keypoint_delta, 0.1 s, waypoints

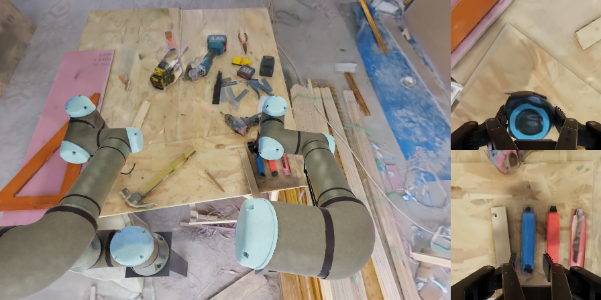R 157 937 508, 0 100 -1, 99 0 13, 40. L -440 909 483, 0 100 -1, 69 0 72, 67. Camera 1036, 0 87 49, 100 0 0

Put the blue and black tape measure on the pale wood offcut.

R500500500496500500504500501 L500500499480500461519500541
